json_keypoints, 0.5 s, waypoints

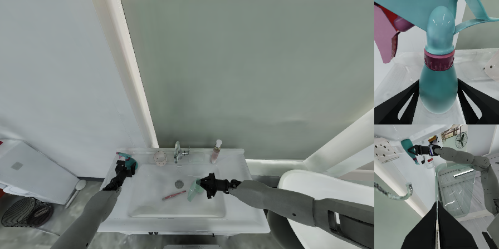R 416 -9 341, 7 98 19, -96 1 29, 2. L 595 457 205, 95 -9 -31, -9 -100 1, 70. Base. Camera 159 58 1039, 71 -1 -71, 0 -100 1
{"right": {"points": [408.0, -126.2, 318.9, 426.6, -8.7, 338.2, 405.5, -8.5, 344.7]}, "left": {"points": [482.0, 466.9, 242.6, 591.5, 411.7, 205.2, 599.5, 501.6, 204.6]}, "base": [0.0, 0.0, 0.000]}

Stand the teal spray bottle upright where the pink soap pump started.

{"right": {"points": [408.7, -126.3, 319.7, 426.3, -8.8, 339.4, 407.1, -8.6, 345.3]}, "left": {"points": [481.8, 466.7, 242.3, 590.5, 401.5, 205.2, 600.3, 511.1, 204.7]}, "base": [0.0, 0.3, 0.000]}
